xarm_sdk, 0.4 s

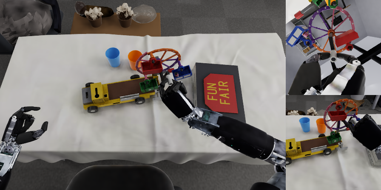R 421 -114 212, 98 20 -1, -17 85 50, 15, tips 28 23 142, 16 60 140, 2 26 75, -14 30 76, -32 34 79. L 313 306 172, 45 -88 14, 79 46 40, 43, tips -16 16 142, -6 82 138, 6 33 70, 22 35 69, 39 39 69. Camera 112 -23 772, 42 0 -91, -1 -100 0
right.set_servo_cartesian([420.8, -113.7, 212.2, 90.7, 59.9, 102.2])
right.set_gripper_position(125)
right.move_thumb(27.8, 23.0, 142.0)
right.move_index(16.0, 60.1, 139.6)
right.move_middle(1.8, 26.4, 74.8)
right.move_ring(-14.4, 29.6, 76.1)
right.move_little(-31.7, 33.7, 78.9)
left.set_servo_cartesian([313.1, 306.4, 171.7, 71.3, 65.0, 9.9])
left.set_gripper_position(351)
left.move_thumb(-15.7, 16.2, 141.9)
left.move_index(-5.6, 82.0, 137.7)
left.move_middle(5.7, 33.1, 69.6)
left.move_ring(22.1, 34.6, 68.6)
left.move_little(38.7, 38.7, 69.4)

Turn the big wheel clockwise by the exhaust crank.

right.set_servo_cartesian([424.7, -135.5, 182.6, 90.5, 59.9, 101.5])
right.set_gripper_position(0)
right.move_thumb(27.8, 22.9, 142.0)
right.move_middle(1.8, 26.4, 74.7)
left.set_servo_cartesian([313.1, 306.5, 171.9, 71.3, 65.0, 9.9])
left.set_gripper_position(405)
left.move_thumb(-15.7, 16.8, 141.8)
left.move_index(-5.6, 81.7, 137.6)
